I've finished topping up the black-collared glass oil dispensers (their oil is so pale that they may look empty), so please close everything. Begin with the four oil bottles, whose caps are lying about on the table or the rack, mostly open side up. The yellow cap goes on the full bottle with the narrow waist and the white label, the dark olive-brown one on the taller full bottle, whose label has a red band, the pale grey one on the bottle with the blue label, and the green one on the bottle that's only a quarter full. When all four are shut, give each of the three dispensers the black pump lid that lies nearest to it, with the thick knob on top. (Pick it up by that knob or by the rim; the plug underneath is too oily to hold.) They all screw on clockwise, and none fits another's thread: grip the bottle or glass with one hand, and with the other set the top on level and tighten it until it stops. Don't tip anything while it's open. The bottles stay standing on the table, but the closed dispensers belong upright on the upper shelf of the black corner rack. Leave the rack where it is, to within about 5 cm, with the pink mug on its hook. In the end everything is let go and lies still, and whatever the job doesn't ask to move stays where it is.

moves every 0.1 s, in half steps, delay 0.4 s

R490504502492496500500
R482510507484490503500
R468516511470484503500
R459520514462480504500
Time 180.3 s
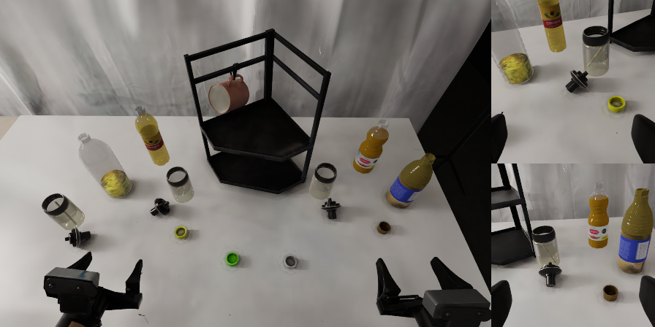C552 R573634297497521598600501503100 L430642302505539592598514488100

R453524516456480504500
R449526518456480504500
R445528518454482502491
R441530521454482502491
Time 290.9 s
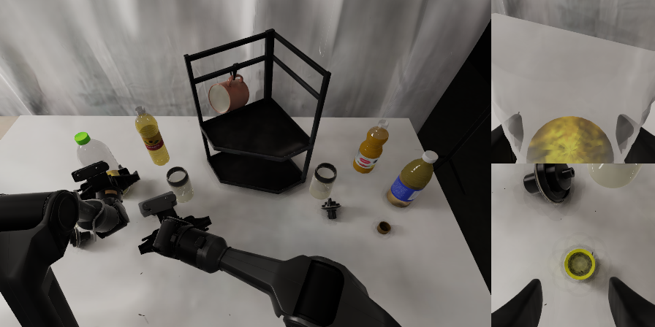C552 R453667326479588542589500545053 L395660371458535584589500545075

L506500502
L506500502
L504500500
hold
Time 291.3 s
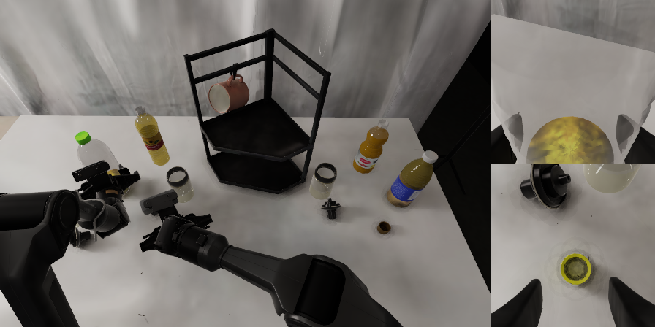C552 R454667327479588543589500545053 L395660371458535584589500545075

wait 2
R496514504
R494530510
R495542514
R495552516498500498500
R499544512
R496538510
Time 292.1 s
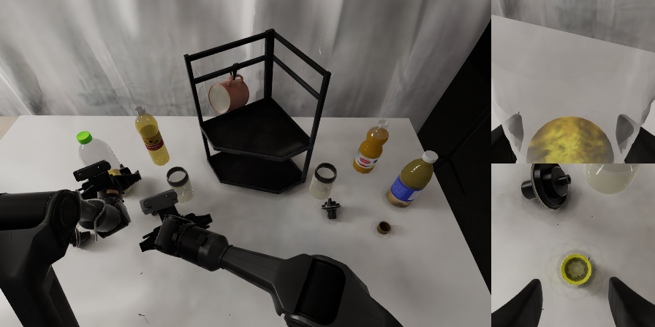C552 R454667328478587543589500545053 L395660372458535584590500544075

R496532508
R494530506
R496532504
R496530504
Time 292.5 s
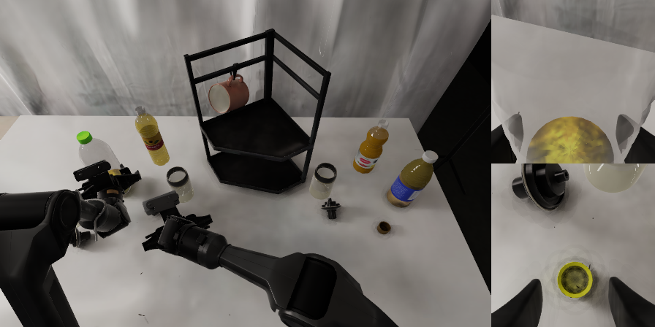C552 R453672330478588543589500545053 L396660372459535584590500544075

R496530504
R496530506
R498524504
R500518502
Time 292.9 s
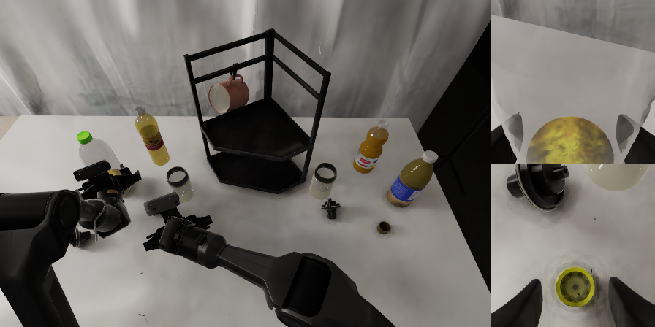C552 R452676331478588543589500545053 L396660372459535584590500544075

R500514500
R500512500500500498495
R500512500500500498495
R500512500500500498492
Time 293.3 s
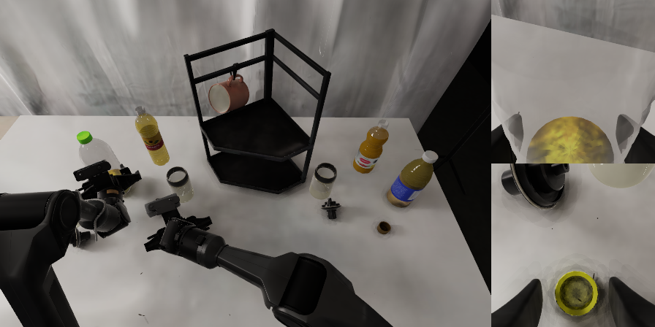C552 R452678331478588543589500545053 L396660372459535584590500544075

R502512500500500498492
R502508500500500498492
R500502500500500500492
R500502500500500500492
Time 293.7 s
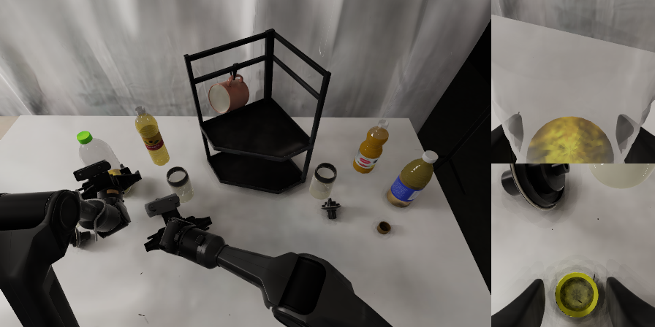C552 R452679332478588543589500545047 L396660372459535584590500544075

R500500500500500500492
R500500500500500500492
R500500500500500500492
R500500500500500500495
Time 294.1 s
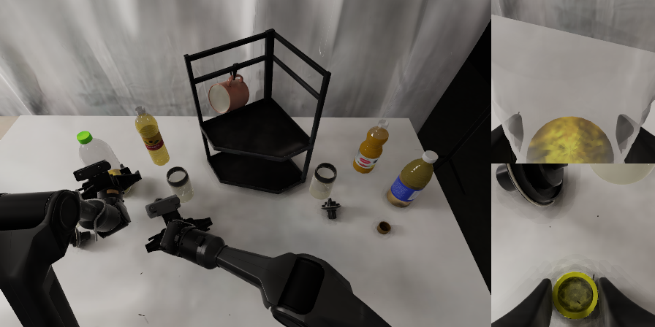C552 R452680332479588543589499545035 L396660372459535584590500544075

R500500500500500500495
R500500500500500500506
hold
hold
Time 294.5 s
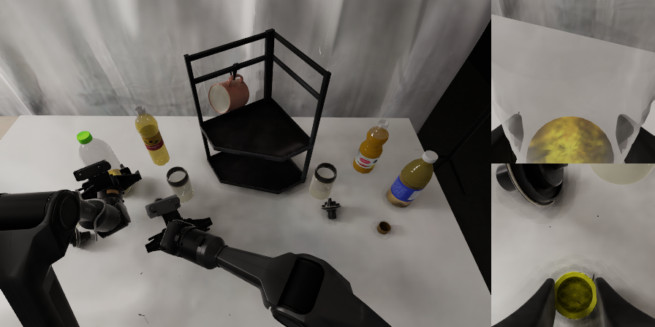C552 R452680332479588543589499545032 L396660372459535584590500544075

hold
L500500500500500500525
L500500500500500500525
L500500500500500500521
